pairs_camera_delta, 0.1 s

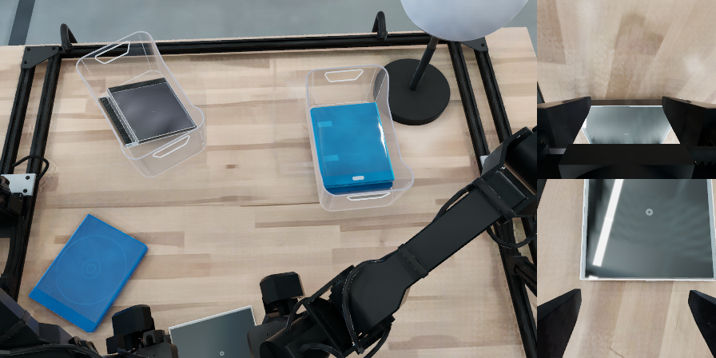R 9 262 710, -44 47 77, -25 -88 40, 71. L -162 305 735, 44 26 86, -25 -88 40, 77. Camera 808, -1 -41 -91

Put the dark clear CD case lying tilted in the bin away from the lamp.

R: position x=-1 y=+3 z=+6 rotation rx=-0.1 ry=-0.3 rz=+0.1 grip=-1 | L: position x=+0 y=-1 z=+1 rotation rx=+0.0 ry=-0.2 rz=-0.4 grip=+1
